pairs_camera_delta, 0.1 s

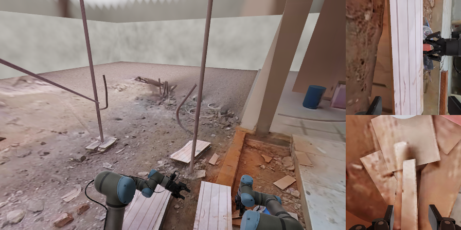R 485 711 1294, 0 92 39, 12 39 -91, 49. L 108 591 1300, 88 48 -5, 40 -78 -48, 87. Camera 1238, 0 -92 -40

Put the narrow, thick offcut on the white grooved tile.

R: position x=+0 y=+8 z=+3 rotation rx=-0.1 ry=+0.1 rz=+0.0 grip=-1 | L: position x=+0 y=+0 z=+0 grip=+1
